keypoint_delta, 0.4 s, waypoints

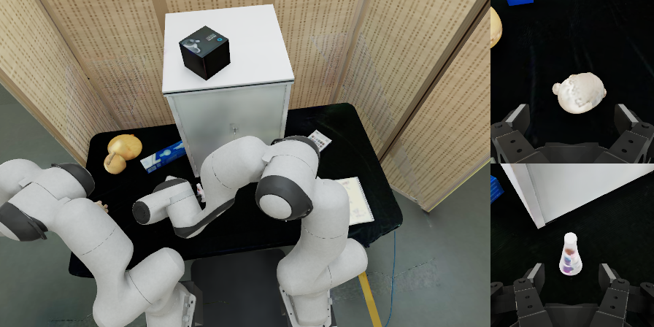R -239 1040 499, 25 79 56, 91 0 -41, 56. L -726 1098 482, 60 77 24, 38 -1 -93, 85. Camera 1191, -2 85 52, 100 2 0

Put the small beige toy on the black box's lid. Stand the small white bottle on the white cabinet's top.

R504507498496495508506494508 L502496500502501495499501503
